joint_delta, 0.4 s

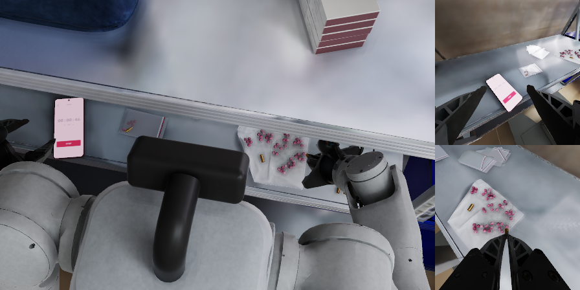R joints -105 -52 78 -98 1 32 35, 346 -202 27, 39 39 -83, 71 -70 1, 6. L joints 121 -84 -142 -102 6 8 -73, 254 399 139, 74 -33 -59, -41 -91 0, 82. Camera -87 -63 1232, 33 6 -94, 19 -98 0

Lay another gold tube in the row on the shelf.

R376419598430533553380496
